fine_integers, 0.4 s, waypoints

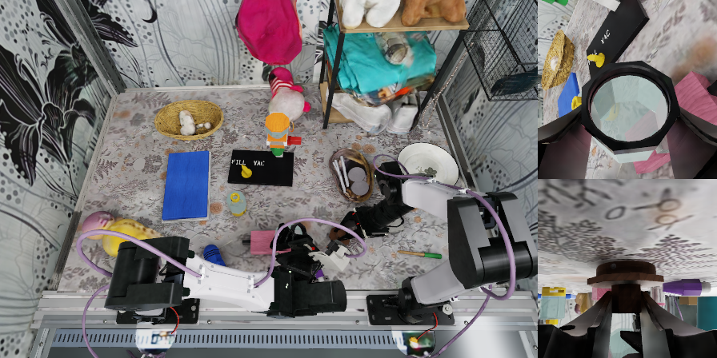R 186 -161 28, -12 51 -85, -97 -24 -1, 22. L 159 -22 106, 96 -16 -24, -29 -55 -78, 56. Camera -117 6 852, 50 3 -86, 1 -100 -3
18643,-16148,2781,-21584,16780,6049,2244,15904,-2205,10620,-18444,11349,-15649,5645

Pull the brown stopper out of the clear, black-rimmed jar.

18348,-16629,2116,-21874,16968,5796,4718,16020,-2178,11573,-18527,11286,-17185,1532
